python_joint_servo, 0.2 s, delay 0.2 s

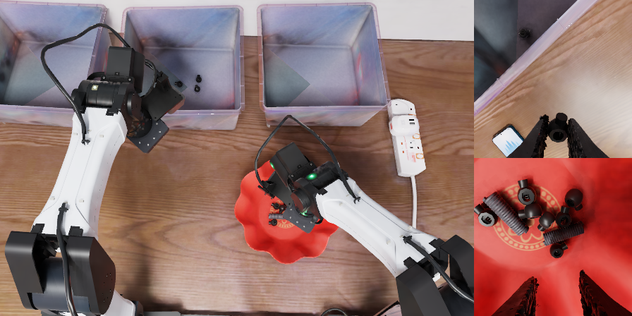R joints 34 97 59 -51 7 -24, 255 -114 65, 9 -11 -99, 83 -54 13, 31. L joints -4 102 90 -63 4 38, 386 223 179, 24 -5 -97, -65 -75 -12, 14. Camera 57 45 914, 35 0 -94, 2 -100 1
right.servo_j([0.590, 1.698, 1.028, -0.882, 0.120, -0.420])
right.gripper.move(0.031)
left.servo_j([-0.073, 1.780, 1.566, -1.107, 0.062, 0.659])
left.gripper.move(0.014)

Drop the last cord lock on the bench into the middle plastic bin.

right.gripper.move(0.032)
left.servo_j([-0.047, 1.922, 1.803, -1.172, 0.052, 0.429])
left.gripper.move(0.000)
